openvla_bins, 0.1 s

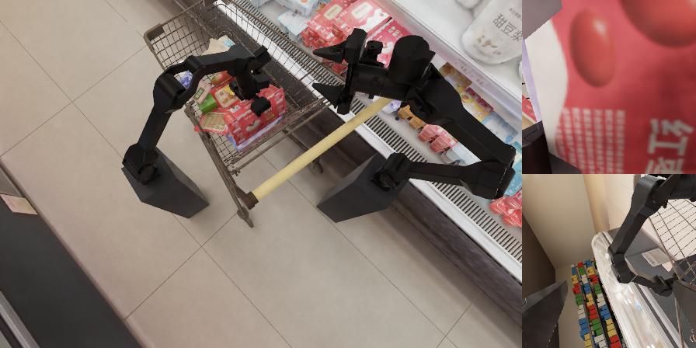R 128 -235 647, -89 -31 33, 12 53 84, 85. L -29 -241 1068, 18 50 84, 57 65 -51, 60. Camera 1149, 1 -24 -97

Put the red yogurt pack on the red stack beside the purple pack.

128 128 128 128 128 128 255 128 128 128 128 128 128 147
